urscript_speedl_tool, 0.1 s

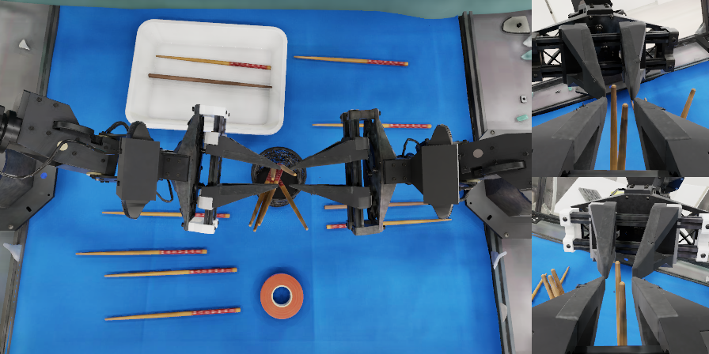R 48 429 94, -100 1 -7, -7 -29 96, 17. L 13 428 94, 99 2 -10, -10 28 -95, 17. Camera 665, 2 98 21, 100 -2 0

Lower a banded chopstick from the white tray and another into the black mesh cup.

speedl(in_tool([0.008, -0.002, -0.003, 0.00, 0.00, 0.00]), a=5) # right
rq_move(179) # right
speedl(in_tool([0.000, 0.000, 0.000, 0.00, 0.00, 0.00]), a=5) # left
rq_move(178) # left
